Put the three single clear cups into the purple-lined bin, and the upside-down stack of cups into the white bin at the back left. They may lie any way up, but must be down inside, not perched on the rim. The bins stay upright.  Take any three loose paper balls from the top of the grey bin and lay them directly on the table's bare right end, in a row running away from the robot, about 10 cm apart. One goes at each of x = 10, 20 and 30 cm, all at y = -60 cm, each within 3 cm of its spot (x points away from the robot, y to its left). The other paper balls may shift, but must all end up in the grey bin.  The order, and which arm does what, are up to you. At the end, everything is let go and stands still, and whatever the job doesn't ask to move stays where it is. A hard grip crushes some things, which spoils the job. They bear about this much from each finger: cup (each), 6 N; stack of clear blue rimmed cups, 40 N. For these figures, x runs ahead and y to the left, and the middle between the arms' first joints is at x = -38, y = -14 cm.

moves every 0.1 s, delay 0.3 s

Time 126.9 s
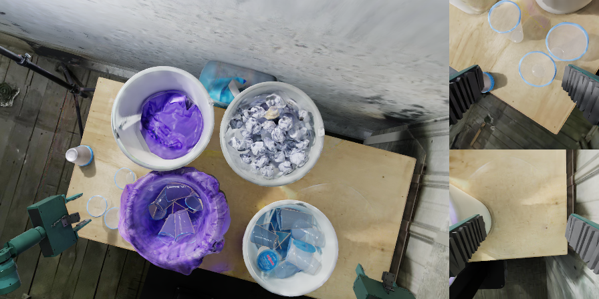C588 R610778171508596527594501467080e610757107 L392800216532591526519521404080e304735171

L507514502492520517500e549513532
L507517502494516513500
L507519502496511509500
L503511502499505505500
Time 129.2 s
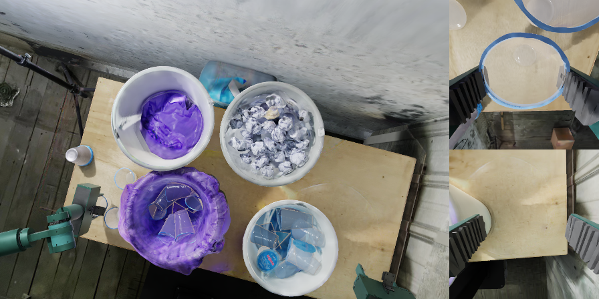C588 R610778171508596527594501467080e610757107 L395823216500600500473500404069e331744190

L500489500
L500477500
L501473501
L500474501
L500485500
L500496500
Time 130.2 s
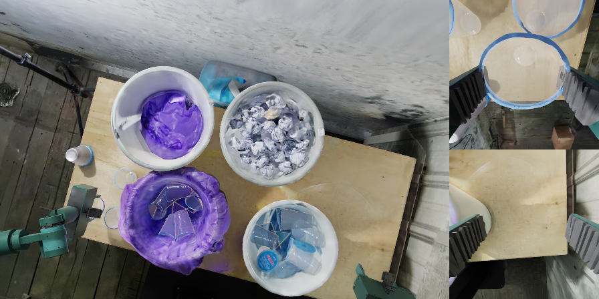C588 R610778171508596527594501467080e610757107 L396812216500600500472500404069e331741193

L503454501503497498500
L505442500506495497500
L508436500511494495500
L512435499515493493500
L520438496513492492500e528501513
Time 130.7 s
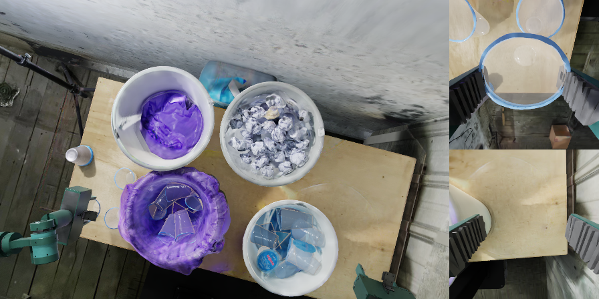C588 R610778171508596527594501467080e610757107 L396801215501600501474501403069e331738195

L526441495509492491500e545502518
L539449491504492492500
L548456487500492493500
L557472484497492494500
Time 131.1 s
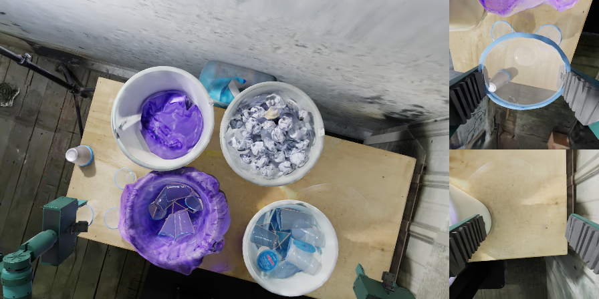C588 R610778171508596527594501467080e610757107 L400774215508598519487520403069e336735200

L562486482496492494500
L562506482496493494500
L559520483496493495500e544518483
L547538485493493501500e533523478
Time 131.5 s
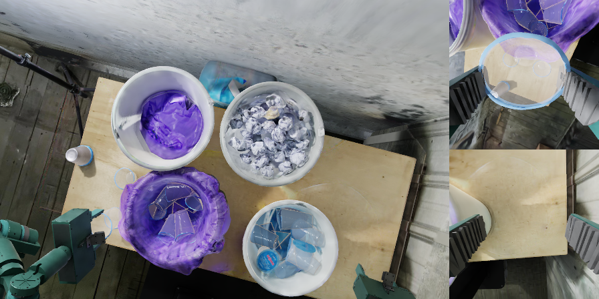C588 R610778171508596527594501467080e610757107 L420756210516596522503522403069e363732209

L537550486490493506500
L523556491487493511500
L515559493485495515500
L509554495490497510500
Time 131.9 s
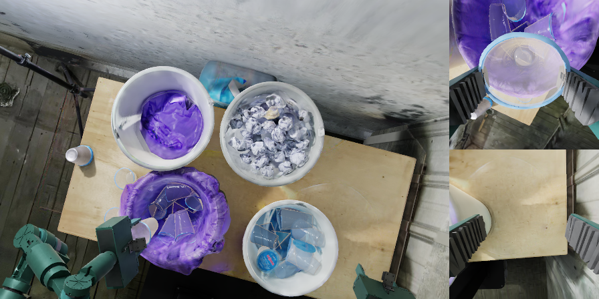C588 R610778171508596527594501467080e610757107 L444764203518597516515514402069e382737204

L506547496497499503500
L502535498
L500524499
L500511500500500501512
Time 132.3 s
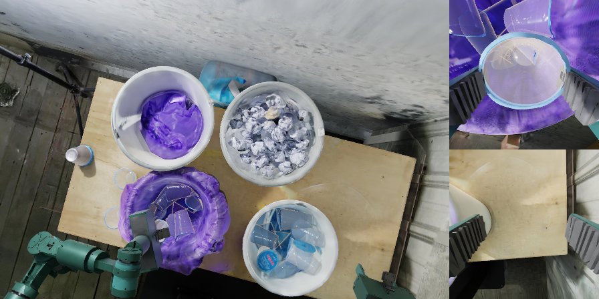C588 R610778171508596527594501467080e610757107 L451790200501600500522500402069e389742198

L500502501500500500512
L500500500500500500506e501503496
Le502503496
hold
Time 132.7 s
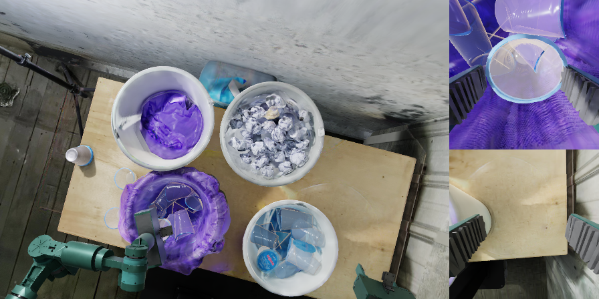C588 R610778171508596527594501467080e610757107 L451798199500600500522500402078e387746195

hold
hold
hold
hold
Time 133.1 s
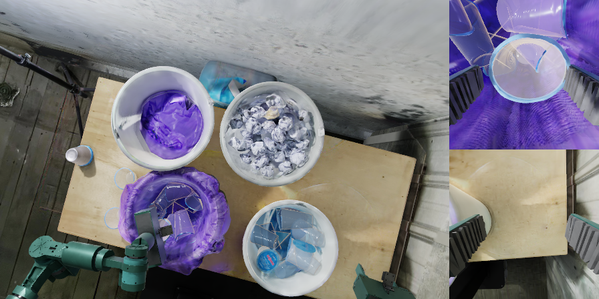C588 R610778171508596527594501467080e610757107 L451798200500600500522500402081e387746195

hold
L499486500
L498471500
L491454503504499494500
L482443505508497488500
L462452508509495486500
L448463510509494486500
L438484511504493492500e444516492
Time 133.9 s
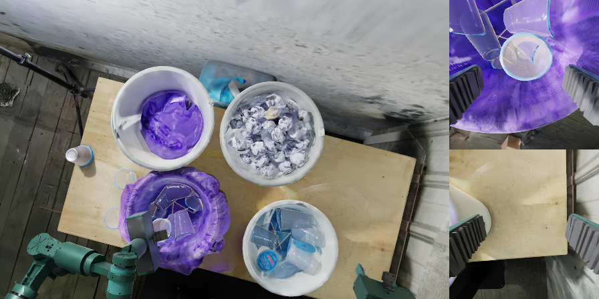C588 R610778171508596527594501467080e610757107 L449784199506600503523502403081e385744197

L434499510498493496500e440517485
L438520508497492495500
L443534507498491493500
L460551503500491492500
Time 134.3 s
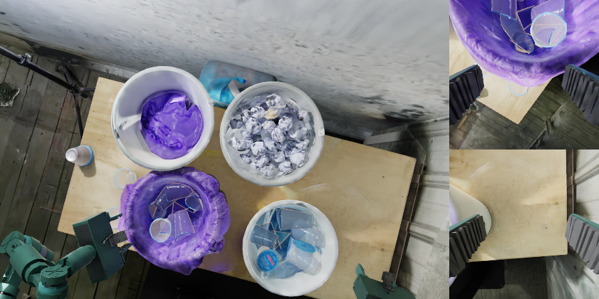C588 R610778171508596527594501467080e610757107 L427771204521597513532506405081e364748195

L476562500503492491500
L491566496503493492500
L499566495502494493500e480517432
L506552494501497495500e496514452
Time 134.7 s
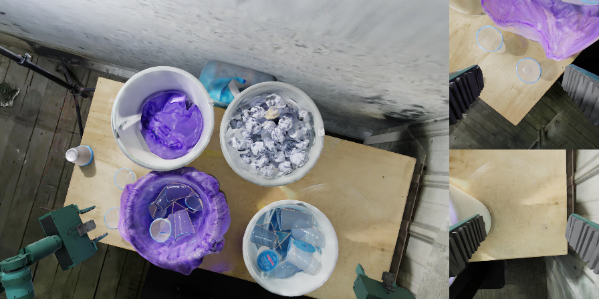C588 R610778171508596527594501467080e610757107 L409787207531594516544501410081e334755177

L506538494500498498500
L504517498
L501505498
hold
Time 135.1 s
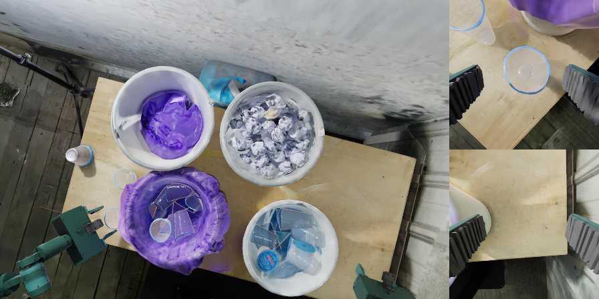C588 R610778171508596527594501467080e610757107 L408810205537591520549499413081e323760154

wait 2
L502506500500509500500
L504513500500519500500
L503516501500521500500
L504515501500520500500
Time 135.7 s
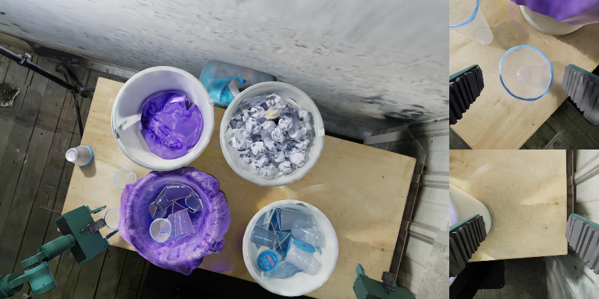C588 R610778171508596527594501467080e610757107 L409814205538590521550500413081e324761151

L504514501500512500500
L504513502500504500500
L502508501500501500487
L501502500500500500487
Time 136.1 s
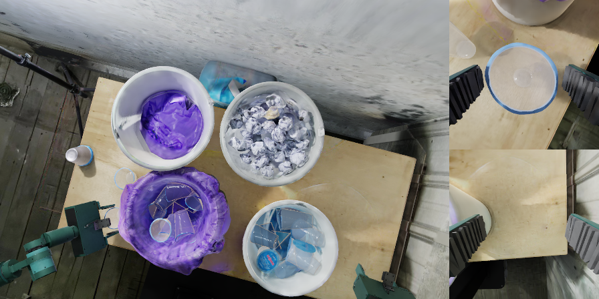C588 R610778171508596527594501467080e610757107 L411820205543590509521500402081e321757159

L500500500500500500493
hold
hold
hold
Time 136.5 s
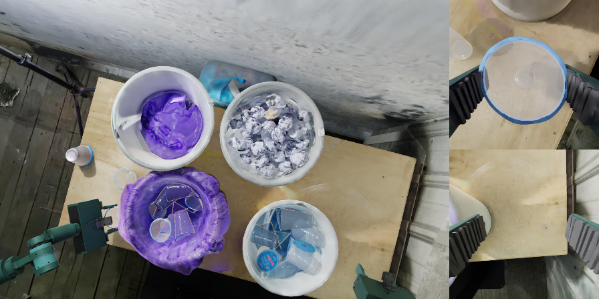C588 R610778171508596527594501467080e610757107 L411823206542590508519500402070e322757160

L498489499
L494478499
L492474499
L492475499
L496486500
L499497500
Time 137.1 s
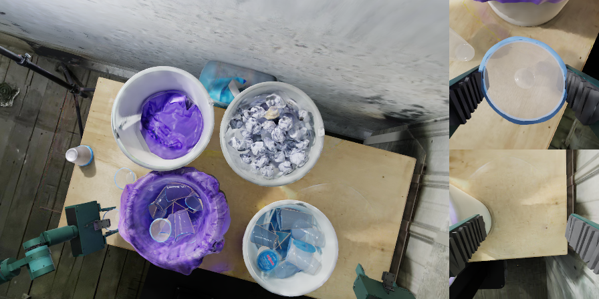C588 R610778171508596527594501467080e610757107 L411818204543590508518500402069e320756161

hold
hold
L496487501
L493474502
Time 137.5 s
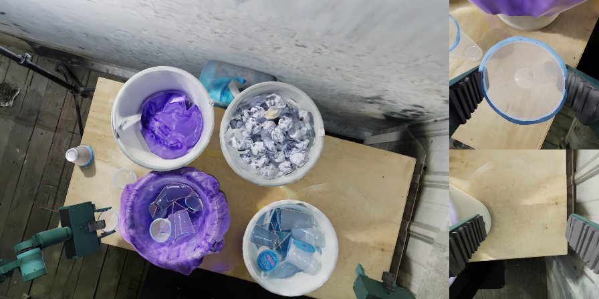C588 R610778171508596527594501467080e610757107 L409812205543590508519500402069e319755162

L491457505
L490445505
L492439506
L496437506
L504437506501499500500
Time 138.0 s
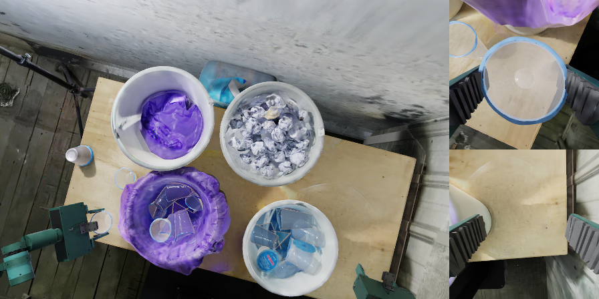C588 R610778171508596527594501467080e610757107 L406799205543590507519499402069e317751167

L511437505
L525442504
L535447504
L549459501
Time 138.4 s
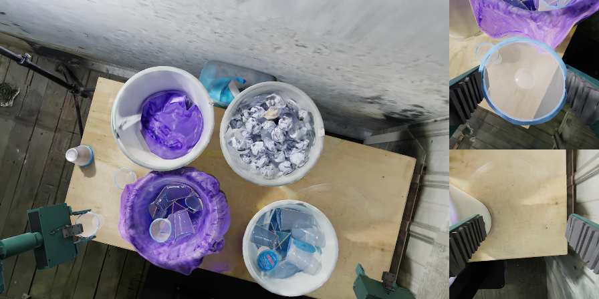C588 R610778171508596527594501467080e610757107 L406773207543590508520499402069e321743183

L557470500e574488535
L562484497501500499500e573494521
L564492496
L564503496
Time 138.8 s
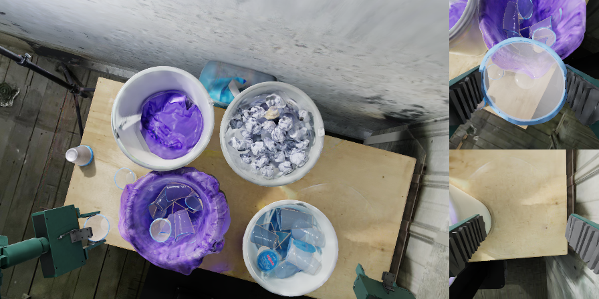C588 R610778171508596527594501467080e610757107 L422754208542590509521500402069e343736202

L563510497
L558524496
L553533496500499500500
L543545496e522522479
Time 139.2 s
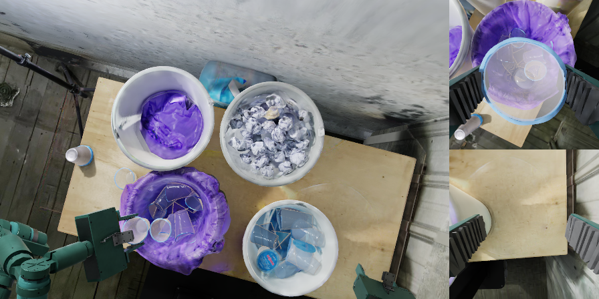C588 R610778171508596527594501467080e610757107 L448753207543590509521500402069e369735207

L535552497e513526476
L524558497
L518561498
L509554498
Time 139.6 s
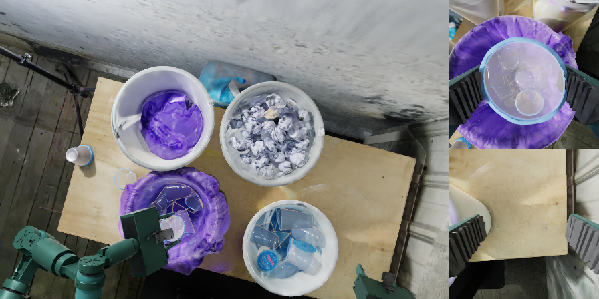C588 R610778171508596527594501467080e610757107 L468765206543590510522500402069e381740202

L504546498
L502533499
L501523500
L500511500500500500511
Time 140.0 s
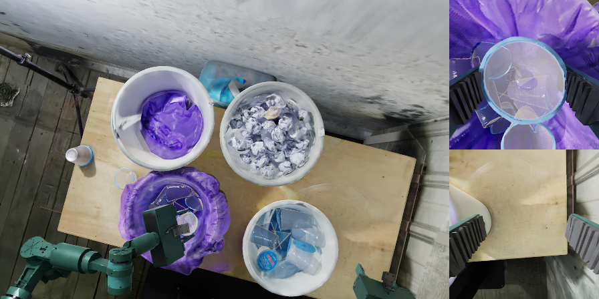C588 R610778171508596527594501467080e610757107 L475791205542590510522500402069e380750193

L500503500500500500511e500504495
L500500500500500500506e501503496
hold
hold
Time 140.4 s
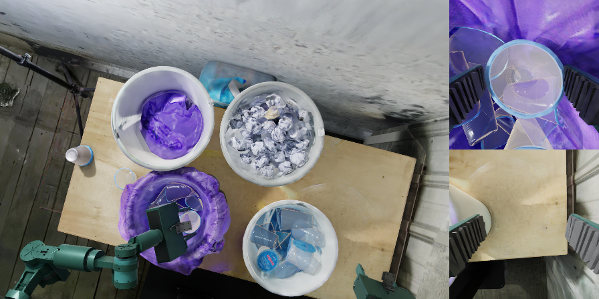C588 R610778171508596527594501467080e610757107 L476799205542590510522500402077e378753190

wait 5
L498488501
L496475502
L485462509
L473455515500501499500
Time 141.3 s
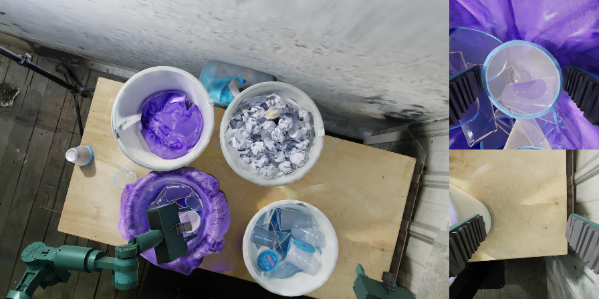C588 R610778171508596527594501467080e610757107 L476799205542590510522500402080e379753189

L462459523500503499500
L456464526500504499500
L452469528500504499500
L451472528500504498500e461489509
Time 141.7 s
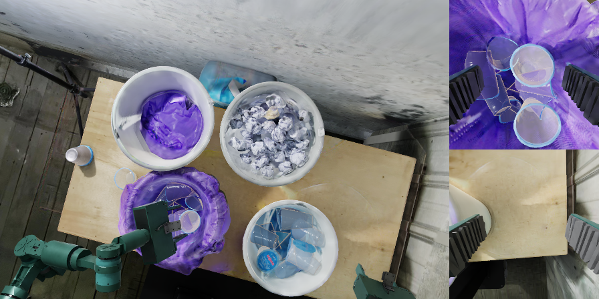C588 R610778171508596527594501467080e610757107 L468783209543590509520500402080e375748195

L450474529500504498500e461489506
L450475529500505498500
L448480529500505498500
L447484530501505498500
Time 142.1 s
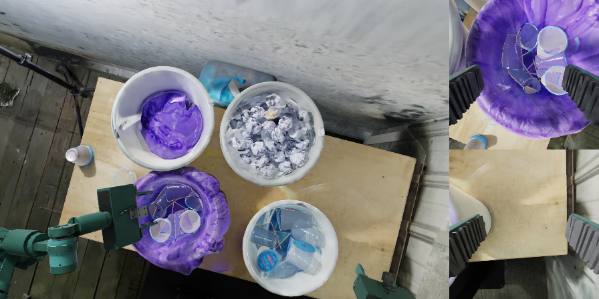C588 R610778171508596527594501467080e610757107 L448770221546589506513499401080e359742201

L451507527502505497500
L456527524502505497500
L471547514499505499500
L486558506497505500500
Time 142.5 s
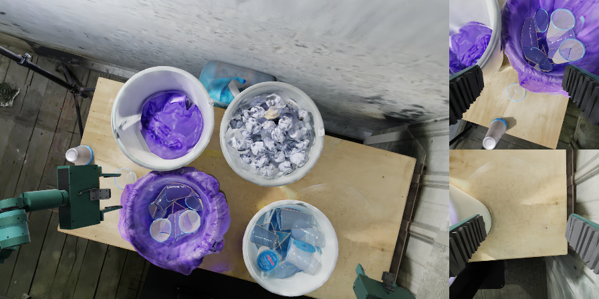C588 R610778171508596527594501467080e610757107 L427763234550587503505501400080e343737202

L496563500497505499500
L499564499499504499500e506524480
L500562498499503499500e509523481
L500560498499503499500
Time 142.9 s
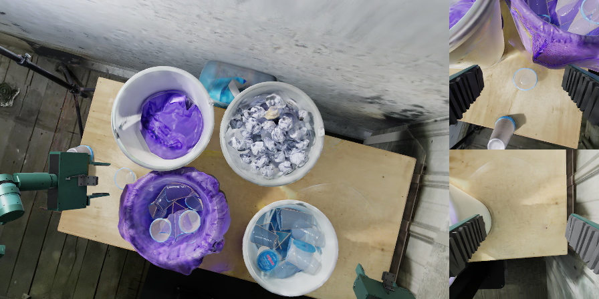C588 R610778171508596527594501467080e610757107 L416782239552586499497500400080e333742194

L501545499
L501533499
L500517499
L501503500
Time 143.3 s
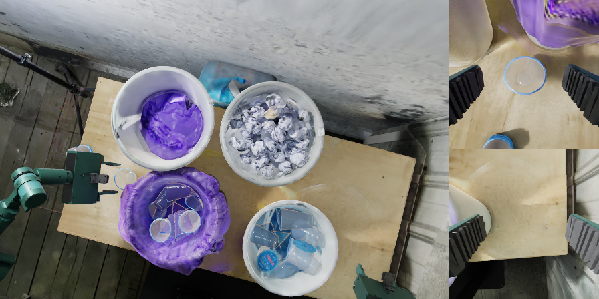C588 R610778171508596527594501467080e610757107 L416807239553585495492500400080e336749187

hold
hold
L504511498500495494500
L509522496500489489500
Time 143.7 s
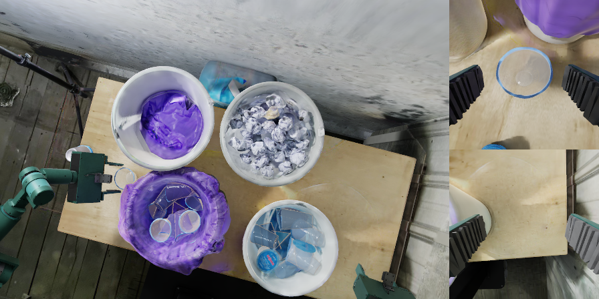C588 R610778171508596527594501467080e610757107 L416814239553585495492500400080e337752185

L508525496499491493500
L508521498499496497500
L505510500500499498487
L502503500500500499487
L500500500500500500493
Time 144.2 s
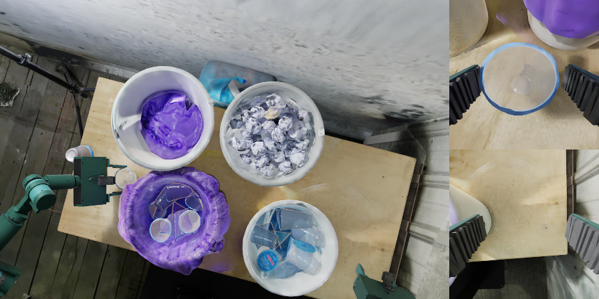C588 R610778171508596527594501467080e610757107 L418821237560580500502499400080e336756179

hold
hold
hold
L496489500
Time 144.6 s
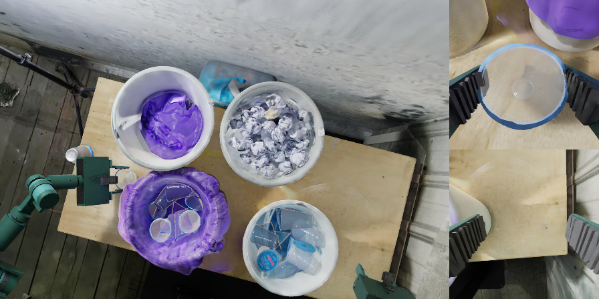C588 R610778171508596527594501467080e610757107 L420823238562579501502500400069e337757178

L491479500
L489476500
L489476500
L493486500
L498497500
hold
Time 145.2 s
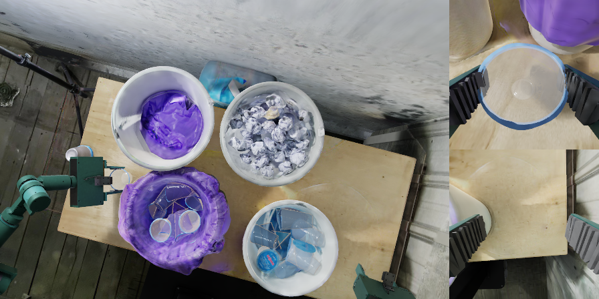C588 R610778171508596527594501467080e610757107 L417815237562578501502500400069e333755178

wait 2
L500486500
L500471500500498500500
L500454500501491500500
L499441502501484500500
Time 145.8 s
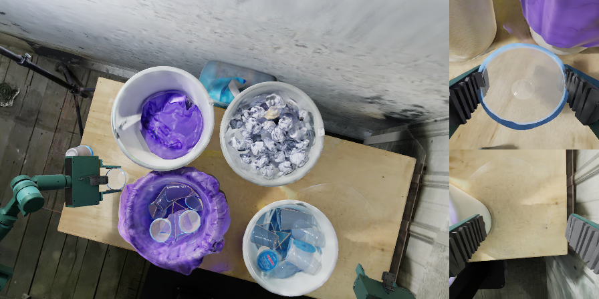C588 R610778171508596527594501467080e610757107 L416812238562578502503500400069e331754179

L498436502501479500500
L499435501501475500500
L504437500501473501500
L510438499501472501500
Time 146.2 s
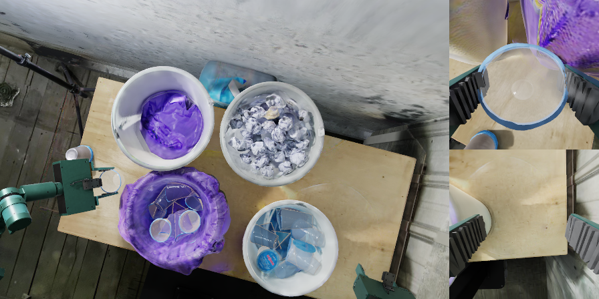C588 R610778171508596527594501467080e610757107 L417791237561578512520499402069e327751180

L524447495501472500500
L536456492502472500500
L547474488502472500500e595504523
L554487486502472499500e603505507
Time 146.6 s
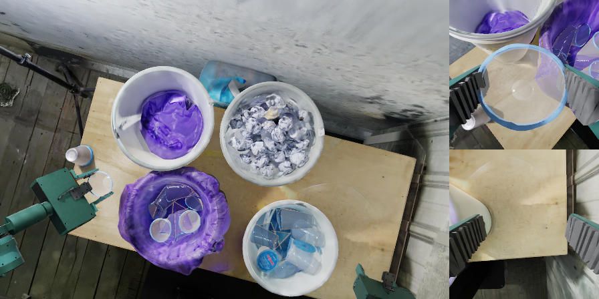C588 R610778171508596527594501467080e610757107 L419766237550579535559499419069e335749186

L558505483501472499500
L557514484501472500500
L549532484500473500500
L542544486500474500500
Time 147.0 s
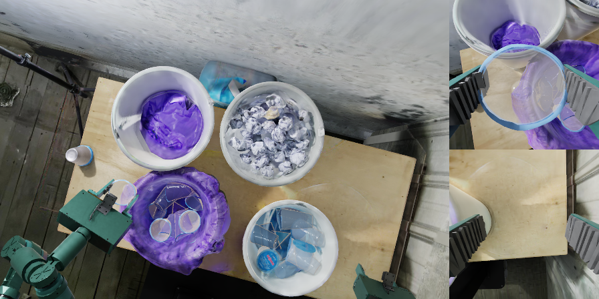C588 R610778171508596527594501467080e610757107 L435757233532579552585500447069e367751194

L526557490500477501500
L515562494501481500500
L506557497500489500500
L502549499500497500500e494513481
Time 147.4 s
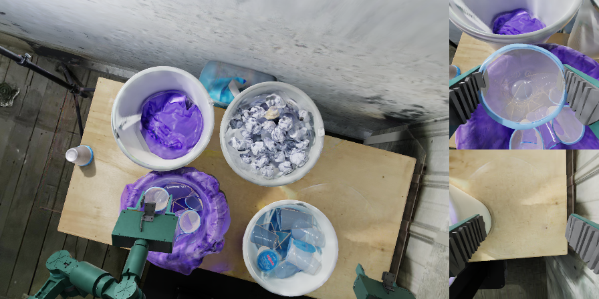C588 R610778171508596527594501467080e610757107 L457773227506579561600500490069e395753182

L500536500
L499525498
L500511500500500500511
L499503500500500501512
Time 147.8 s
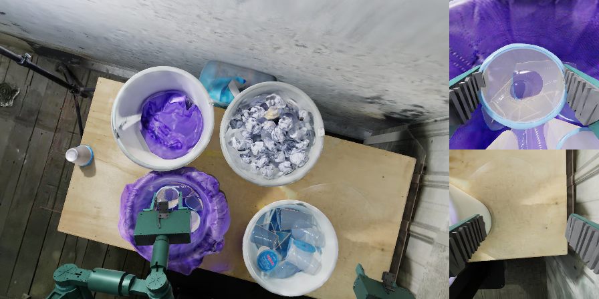C588 R610778171508596527594501467080e610757107 L459796226497579562600500505069e397759173

L500500500500500500506
hold
hold
hold
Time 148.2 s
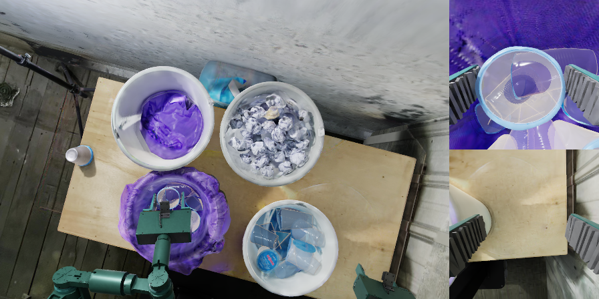C588 R610778171508596527594501467080e610757107 L459800226497579562600501505080e396760171

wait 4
L500487500
L500474500
L497457502499501500500
L494445503498502501500
L485441507497504500500
L478443509496506500500
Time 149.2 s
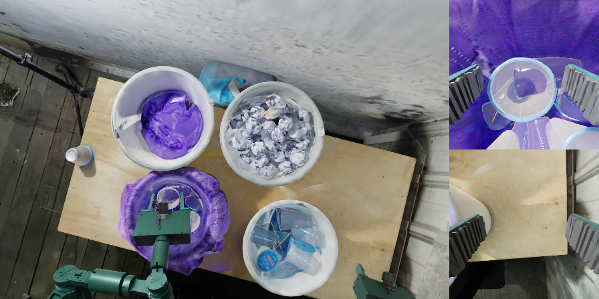C588 R610778171508596527594501467080e610757107 L459795226497578562600501504080e396759172

L462458516496507501500
L452472520496508501500
L444495522495507501500
L443510522494508501500
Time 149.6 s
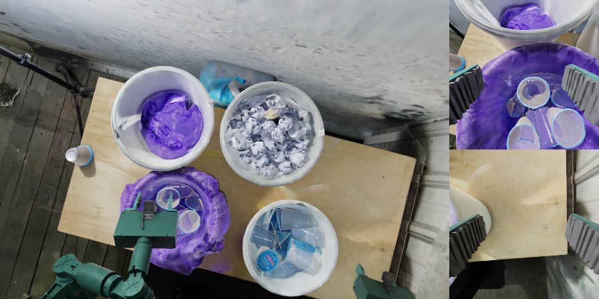C588 R610778171508596527594501467080e610757107 L452769229501582558600502496080e397752182

L444523520494509502500
L447529520494509501500e441514492
L448533519494509501500e443512487
L448535518494508501500
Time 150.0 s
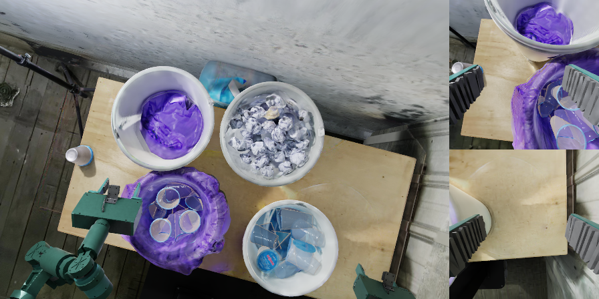C588 R610778171508596527594501467080e610757107 L429768238506586551599503483080e379753189

L449536517494508502500
L449536518494508502500
L450537518495508501500
L450537517495507501500
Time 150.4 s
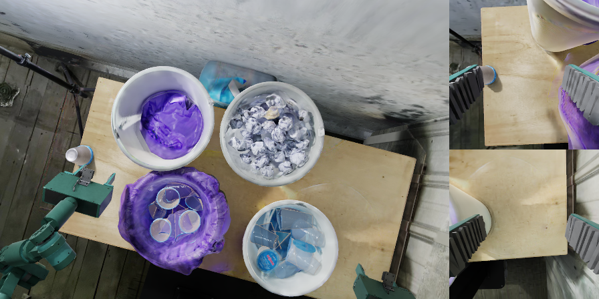C588 R610778171508596527594501467080e610757107 L408782246511590542595502469080e354757185

L452538516496505501500
L455537516497504501500
L468531511497503501500
L479524507
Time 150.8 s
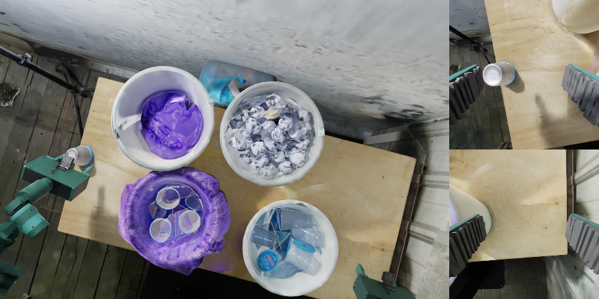C588 R610778171508596527594501467080e610757107 L390795252514593534591501459080e337755181

L491513503
L497504500
hold
hold
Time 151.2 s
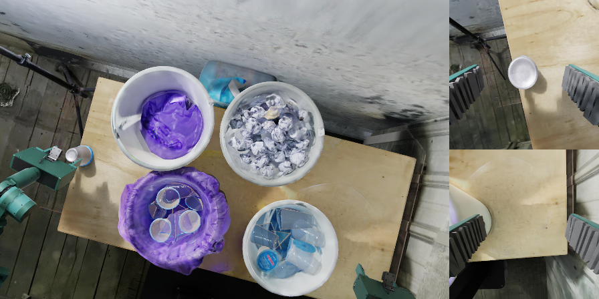C588 R610778171508596527594501467080e610757107 L375809257514594530589501455080e329753177

L502509502500501499495
L503518503500502499495
L503520503500501499492
L503520503500500500492
L503518503500500500492
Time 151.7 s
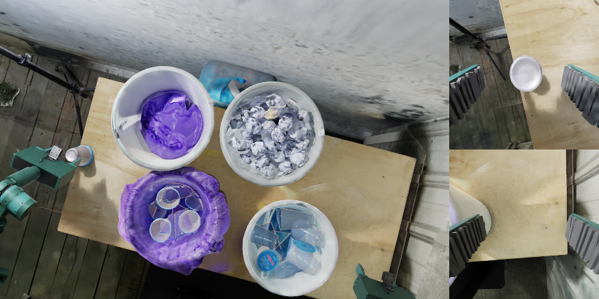C588 R610778171508596527594501467080e610757107 L375812258515594530589500454078e329754177

L503515502500500500492
L501507501501500500492
L500502500501500500492
L500500500500500500492
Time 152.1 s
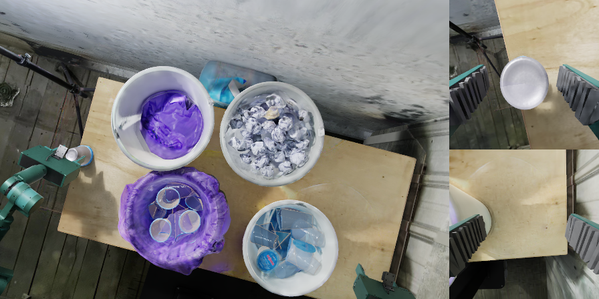C588 R610778171508596527594501467080e610757107 L376820259516594530589499454068e331755176

L500500500500500500492
L500500500500500500492
L500500500500500500492
L500500500500500500492
